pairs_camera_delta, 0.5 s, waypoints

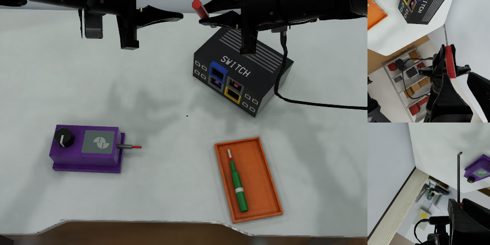R 40 -177 568, -83 0 56, 2 100 2, 14. L -16 -176 505, 84 -3 54, -2 -100 -3, 32. Camera 707, 1 -48 -88

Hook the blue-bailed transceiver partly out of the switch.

R: position x=-1 y=+2 z=-1 rotation rx=-1.0 ry=-1.2 rz=+0.1 grip=-14 | L: position x=+1 y=+2 z=-2 rotation rx=-0.2 ry=+0.7 rz=+0.4 grip=+1
